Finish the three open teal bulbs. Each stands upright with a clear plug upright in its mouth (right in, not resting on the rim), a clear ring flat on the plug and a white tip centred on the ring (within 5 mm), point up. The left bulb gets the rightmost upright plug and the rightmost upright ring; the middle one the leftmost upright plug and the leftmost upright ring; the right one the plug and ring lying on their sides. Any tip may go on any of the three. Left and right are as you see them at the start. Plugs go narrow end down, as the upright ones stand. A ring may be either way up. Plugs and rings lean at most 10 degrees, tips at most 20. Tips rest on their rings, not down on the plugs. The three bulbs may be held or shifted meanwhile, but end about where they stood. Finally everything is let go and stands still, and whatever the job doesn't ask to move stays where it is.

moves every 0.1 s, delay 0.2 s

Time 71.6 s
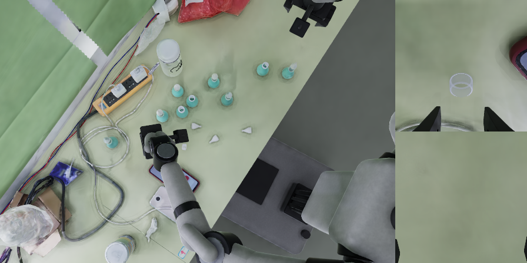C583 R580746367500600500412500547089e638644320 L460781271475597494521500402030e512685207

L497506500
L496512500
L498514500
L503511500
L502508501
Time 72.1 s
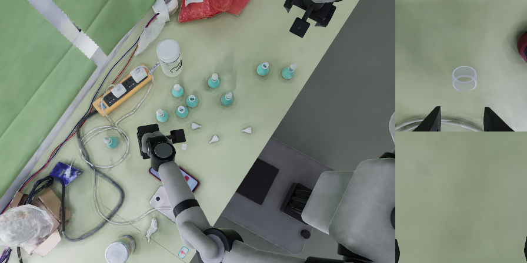C583 R580746367500600500412500547089e638644320 L457782271474596494521500402030e512686208

L498506501
L498507500
L501508500
L502507500
L500506500
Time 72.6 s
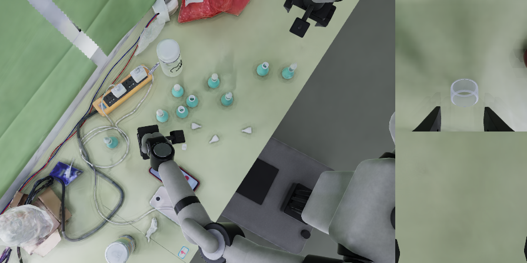C583 R580746367500600500412500547089e638644320 L457786271474596494521500402030e513688211

L499506500
L501505500
L502503501
L502501501
hold
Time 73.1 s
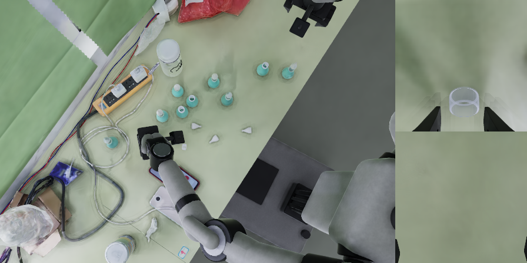C583 R580746367500600500412500547089e638644320 L456788271474596494521500402030e514690213

hold
hold
L502502500
L502502500
L502502499500501499500
L502502500
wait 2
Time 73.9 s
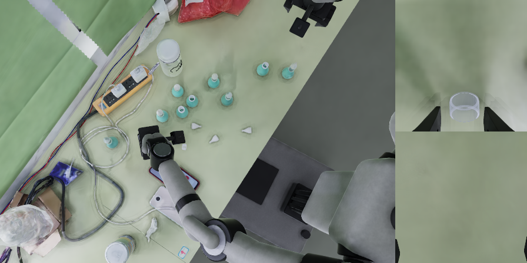C583 R580746367500600500412500547089e638644320 L457788271475597495520500402030e514690213

hold
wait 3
L500500500500500500480
L500500500500500500480
L500500500500500500489
L500500500500500500494
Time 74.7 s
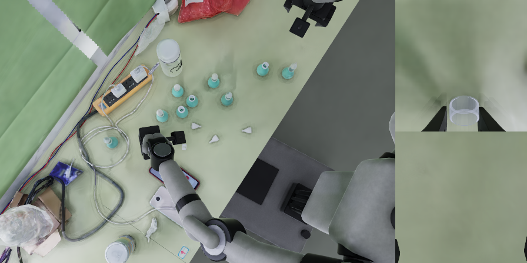C583 R580746367500600500412500547089e638644320 L457789271475597495519500402020e514690213

L500500500500500500494
L500500500500500500494
L500491500500500500504
L500482499
L512476501499502500500
L518469502499503502500
L537474509500508501500
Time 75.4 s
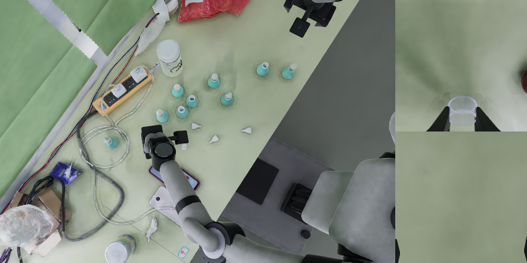C583 R580746367500600500412500547089e638644320 L460786272477597496518500402017e513689210

L548478513500511500500
L549479520500513500500
L545477527500513501500
L540474534500514501500
L541475539500515500500
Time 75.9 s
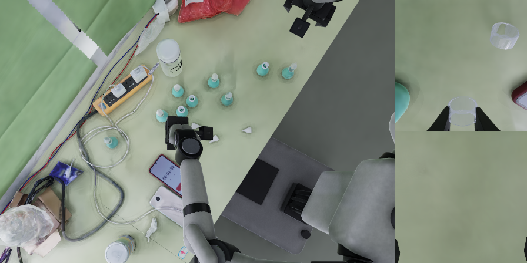C583 R580746367500600500412500547089e638644320 L481775279476597500500500400017e511681203

L535475545500516500500
L529478545500516500500
L513485541500512501500
L500490535499509501500
L496503522499504501500
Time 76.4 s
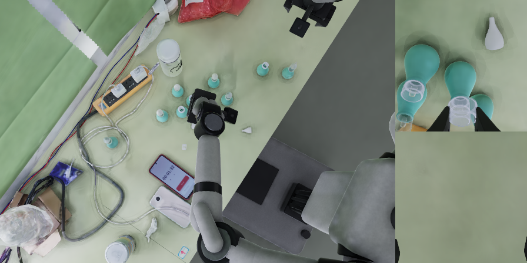C583 R580746367500600500412500547089e638644320 L497764299477597508474502403017e513678213

L497512514
L500515506
L501511503
L500504503
L500502503
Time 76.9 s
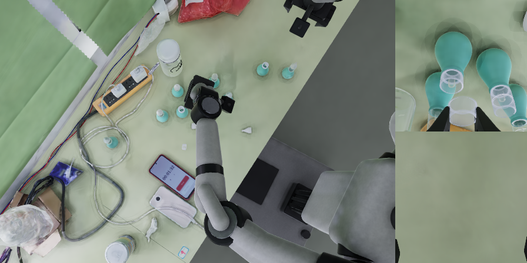C583 R580746367500600500412500547089e638644320 L495767308476597508469500405017e516680222

L501501501
hold
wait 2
L500504501
L499506503
L499508503
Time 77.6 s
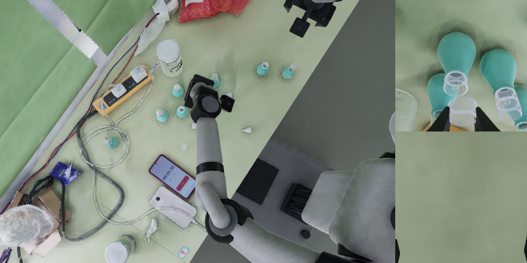C583 R580746367500600500412500547089e638644320 L495767309475597508469500405017e516681223

L500504502
L501503502
L500504502
L499505503
L500506502
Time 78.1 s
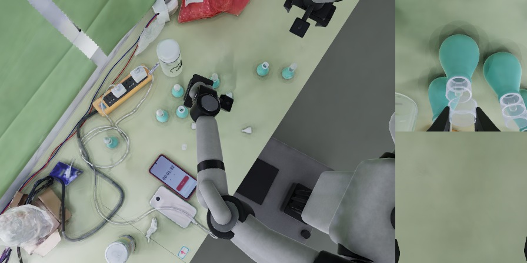C583 R580746367500600500412500547089e638644320 L494770310475597508469500405017e517682225

L500504502
L501502501
hold
hold
hold
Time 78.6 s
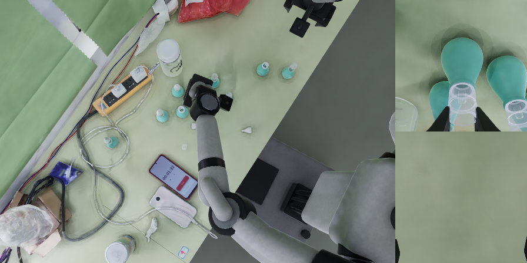C583 R580746367500600500412500547089e638644320 L494772310476597508469500405017e518683226

L500500501500501500514
L500500501500501500514
L499500500500500500511
hold
hold
hold
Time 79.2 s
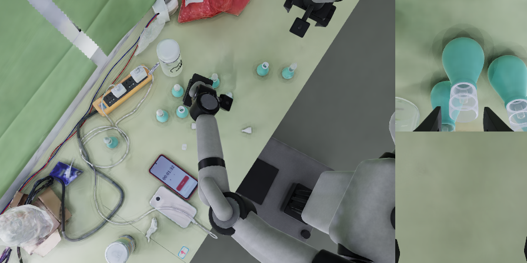C583 R580746367500600500412500547089e638644320 L494772310476597508468500405030e518683226

hold
L502490498
L503480496
L506475490499497496500
L505474485497493494500
L506490474496486486500
L507502469496480479500
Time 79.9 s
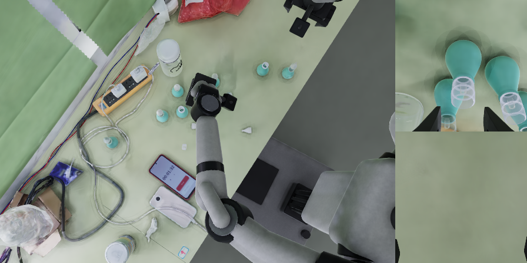C583 R580746367500600500412500547089e638644320 L498766308481598507470501404030e516681222

L506512463496477475500
L510518460496478474500
L512517462499478473500
L511514463502478473500
L510515462504477474500
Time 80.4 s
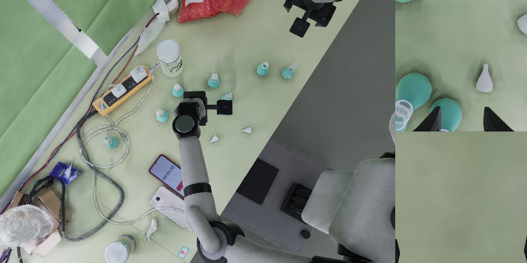C583 R580746367500600500412500547089e638644320 L501767294518598503505502400030e512683210

L510516462505477475500
L510515464508478475500
L509514465509479477500
L511516473508483482500
L513518482507487486500
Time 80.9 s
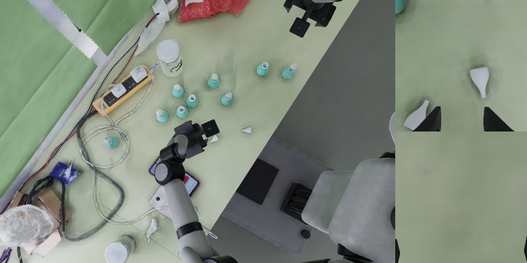C583 R580746367500600500412500547089e638644320 L506773277554580527543501410030e512692191

L514515499506494492500
L512515507503498497500
L507509508
L505503507
L501501502
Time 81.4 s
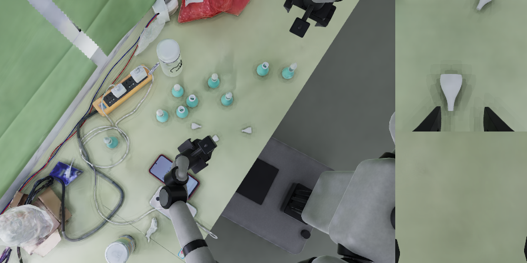C583 R580746367500600500412500547089e638644320 L511781272561567542557500418030e515699183

hold
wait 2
L503505504
L505509507
L508510509
L506506506
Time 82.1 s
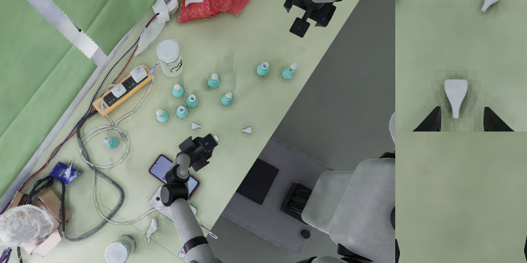C583 R580746367500600500412500547089e638644320 L511783274560567542557501418030e515700185

L504504504
L502504504
L503505504
L504504505
L503504504
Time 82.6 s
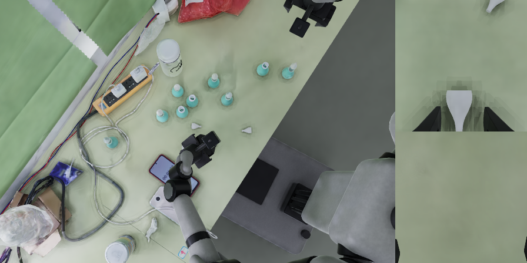C583 R580746367500600500412500547089e638644320 L513786276561567542557501418030e516703187

L503504504
L503504503
L503502503
L501500502
hold
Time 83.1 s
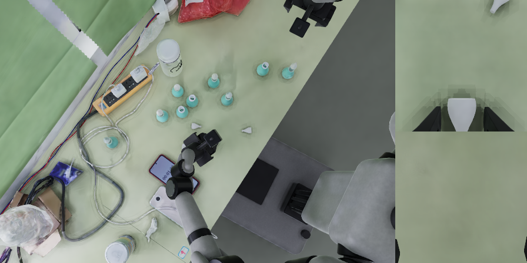C583 R580746367500600500412500547089e638644320 L515788277561567542557501418030e517704189

hold
hold
L500500500500500500479
L500500500500500500479
L500500500500500500488
hold
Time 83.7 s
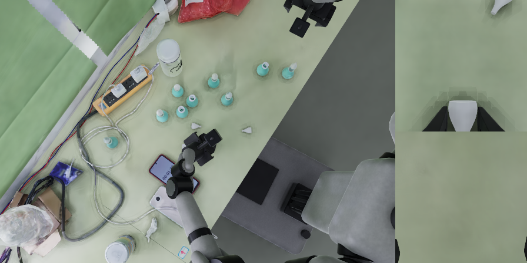C583 R580746367500600500412500547089e638644320 L515788278561567543557501418017e517704189

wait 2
L500489500500501500506
L500479501
L498473505494508510500
L491473509488515520500
L488473516487521527500
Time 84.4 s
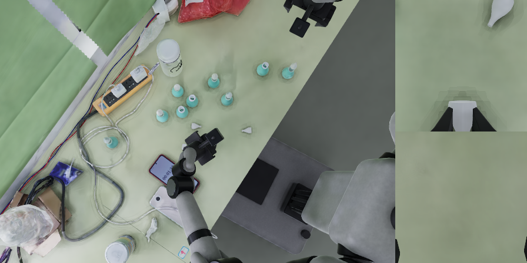C583 R580746367500600500412500547089e638644320 L516784278561568541555501417013e516702189

L489476521488524530500
L492481520490525532500
L491481520492524533500
L491481519495523533500
L491481519497524533500
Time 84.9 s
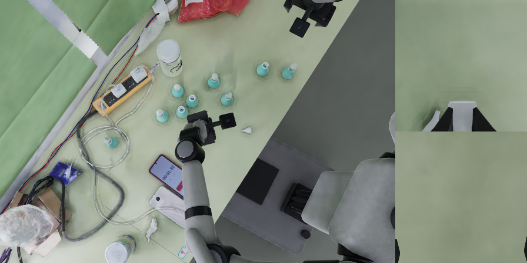C583 R580746367500600500412500547089e638644320 L509775284526596507521501402013e511686201

L490480520501524534500
L490480521504523533500
L491481520507523532500
L490481520509523532500
L492481520512523531500
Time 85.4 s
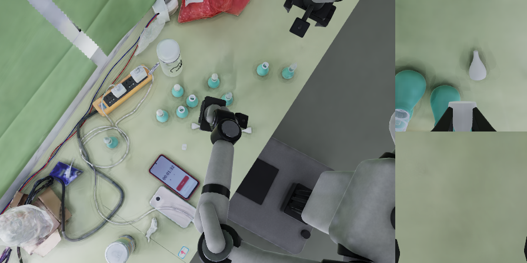C583 R580746367500600500412500547089e638644320 L504768293469595507479500402013e513675211

L493480521515523530500
L494485519515520525500
L494489518513517520500
L493501516508510512500
L492511512504504505500
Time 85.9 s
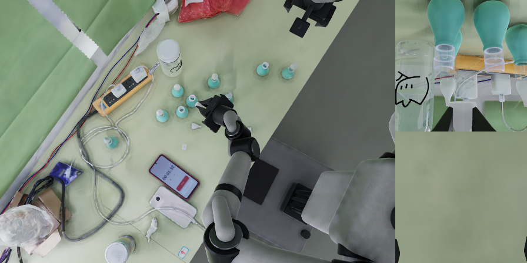C583 R580746367500600500412500547089e638644320 L499760303437564544443500418013e515671214

L498513509
L501509505
L500505503
L499504501
hold
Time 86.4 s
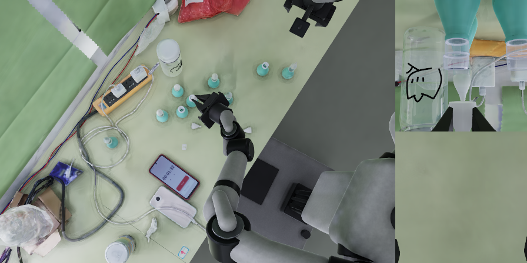C583 R580746367500600500412500547089e638644320 L496763307435556551438499422013e516675217

hold
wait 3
L500503502
L499506504
L499507504
L500504503
